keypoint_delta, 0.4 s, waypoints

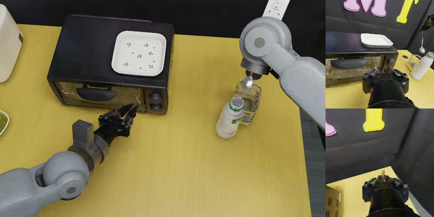R 282 715 588, 31 70 64, 91 -2 -42, 11. L -82 837 429, 43 44 79, 90 -17 -40, 17. Camera 995, 0 89 45, 100 0 0

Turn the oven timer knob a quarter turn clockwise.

R424460500460504502445504522 L505554489525439506510492503
